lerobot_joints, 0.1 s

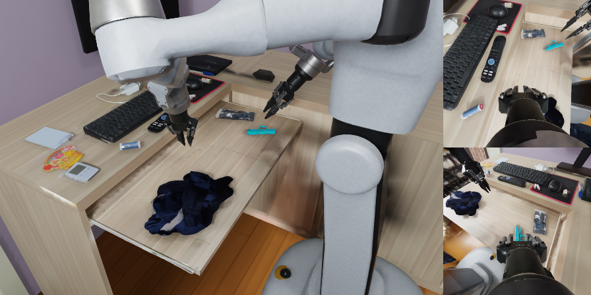R joints -89 22 4 128 55 -32 18, 318 -197 79, 51 31 -80, 50 -86 -1, 42. L joints -15 -46 85 -95 -60 38 20, 454 81 76, 9 -35 -93, -97 -25 0, 18. Camera -43 769 668, 39 -71 -58, -88 -48 0
{"right_j1.pos": -88.6, "right_j2.pos": 22.4, "right_j3.pos": 3.5, "right_j4.pos": 128.3, "right_j5.pos": 55.2, "right_j6.pos": -31.8, "right_j7.pos": 18.3, "right_grip.pos": 41, "left_j1.pos": -15.0, "left_j2.pos": -46.5, "left_j3.pos": 85.2, "left_j4.pos": -94.9, "left_j5.pos": -60.0, "left_j6.pos": 37.9, "left_j7.pos": 20.2, "left_grip.pos": 18}

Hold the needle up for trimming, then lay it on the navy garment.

{"right_j1.pos": -85.6, "right_j2.pos": 22.6, "right_j3.pos": 0.2, "right_j4.pos": 127.3, "right_j5.pos": 54.7, "right_j6.pos": -32.0, "right_j7.pos": 18.5, "right_grip.pos": 41, "left_j1.pos": -15.3, "left_j2.pos": -49.0, "left_j3.pos": 86.7, "left_j4.pos": -92.2, "left_j5.pos": -58.6, "left_j6.pos": 36.9, "left_j7.pos": 21.8, "left_grip.pos": 16}
